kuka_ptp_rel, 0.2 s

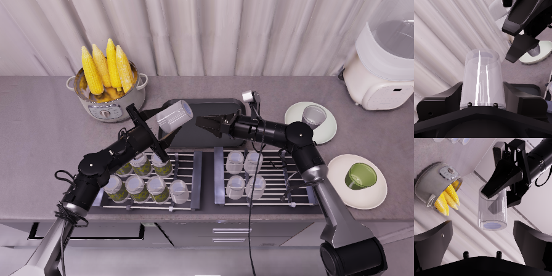R joints 14 97 -91 83 56 -38, 387 -7 316, 33 93 -14, -59 32 74, 83. L joints -14 82 -72 -80 29 -59, 397 90 309, 71 -69 -14, -62 -51 -60, 56. Camera 10 -11 859, 51 1 -86, -1 -100 -1

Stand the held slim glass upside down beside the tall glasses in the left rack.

R: PTP_REL {A1 -0.01, A2 0.09, A3 0.05, A4 0.41, A5 0.02, A6 -0.19}
R: GRIP(84.4)
L: PTP_REL {A1 0.22, A2 0.07, A3 0.07, A4 -0.55, A5 0.30, A6 0.32}
L: GRIP(43.3)
